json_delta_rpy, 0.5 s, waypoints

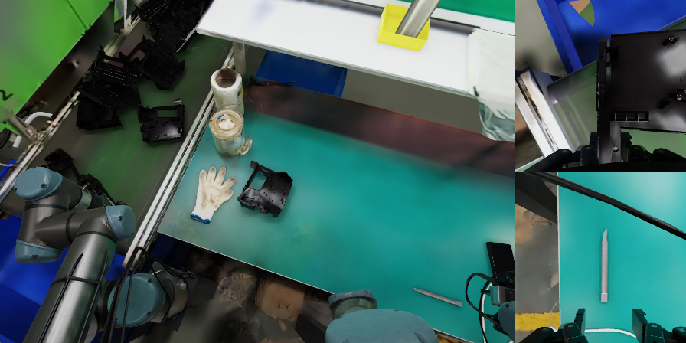R 270 -568 157, -1 -8 -100, 100 0 -1, 54. L 165 533 105, 0 0 -100, 45 89 0, 28. Camera 134 31 915, 37 12 -92, 31 -95 0

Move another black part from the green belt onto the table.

{"right": {"position": {"x": 0.1, "y": -0.1, "z": 0.2}}, "left": {"position": {"x": 0.2, "y": 0.0, "z": 59.3}, "rotation": {"roll": 0.1, "pitch": -0.2, "yaw": 0.0}, "grip": 0.00}}
